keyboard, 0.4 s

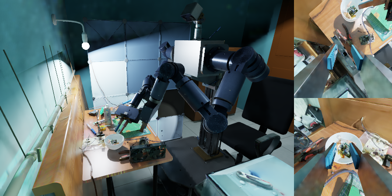R -166 505 828, -43 57 -70, -85 0 53, 28. L -18 409 695, -33 94 11, 35 1 94, 30. Camera 599, 0 34 94, 100 0 0

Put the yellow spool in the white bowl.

R> d16 r26 w25 e5 l1 z26
